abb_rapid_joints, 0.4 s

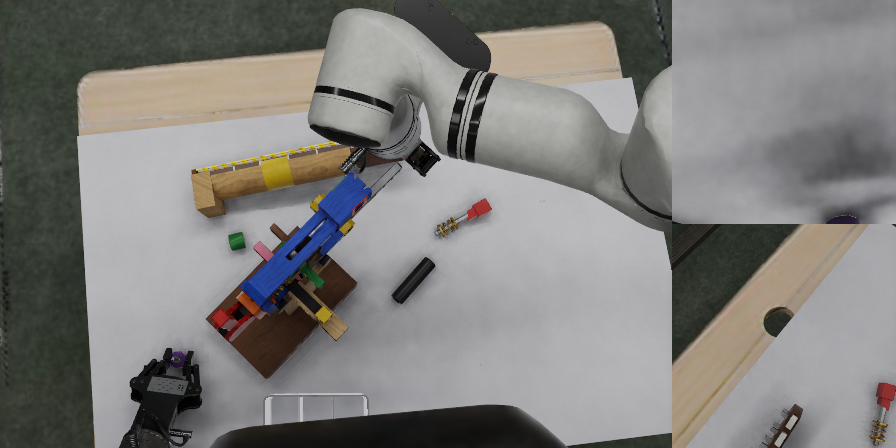R joints 84 105 -144 -57 68 84 118, 382 -91 218, 16 -22 -96, -77 -64 2, 21. L joints 36 -115 128 63 175 -17 359, 182 217 24, 68 -17 -71, 23 97 0, 22. Camera 147 14 1018, 19 -2 -98, -11 -99 0
T_ROB_R: MoveAbsJ [83.7,104.6,-143.9,-57.0,67.7,84.0,118.2], vmax, fine, tool0;
T_ROB_R: g_MoveTo 21.5;
T_ROB_L: MoveAbsJ [36.0,-115.4,128.3,62.7,175.1,-16.8,359.0], vmax, fine, tool0;
T_ROB_L: g_MoveTo 21.6;

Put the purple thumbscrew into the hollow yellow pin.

T_ROB_R: g_MoveTo 21.8;
T_ROB_L: MoveAbsJ [41.9,-111.3,130.0,77.5,175.4,-8.7,359.4], vmax, fine, tool0;
T_ROB_L: g_MoveTo 0.0;
